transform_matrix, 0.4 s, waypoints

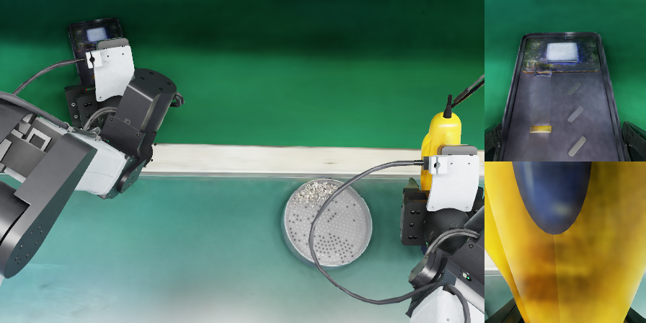R 253 -369 106, 77 -19 -61, -6 -97 23, 50. L 452 72 8, 83 21 -51, 24 -97 0, 81. Camera -6 12 865, 35 -15 -92, -4 -99 15
right matrix: 0.635 -0.055 0.771 0.253 0.147 -0.971 -0.191 -0.369 0.759 0.234 -0.608 0.106; gripper: 0.050
left matrix: 0.499 0.240 0.832 0.452 0.119 -0.971 0.208 0.072 0.858 -0.005 -0.514 0.008; gripper: 0.081

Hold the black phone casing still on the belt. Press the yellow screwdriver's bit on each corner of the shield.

right matrix: 0.632 -0.082 0.771 0.254 0.137 -0.967 -0.216 -0.372 0.763 0.242 -0.599 0.110; gripper: 0.000
left matrix: 0.530 0.239 0.814 0.446 0.104 -0.970 0.218 0.074 0.842 -0.031 -0.539 -0.001; gripper: 0.038
